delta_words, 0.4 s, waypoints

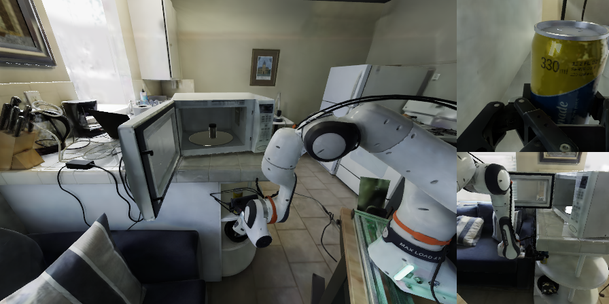R 62 643 747, -25 21 95, 97 -2 25, 58. Camera 982, 1 41 91, 100 -2 0

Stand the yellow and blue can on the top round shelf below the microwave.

R up 1 away 4 tipaway 1 tipleft 1 close 40
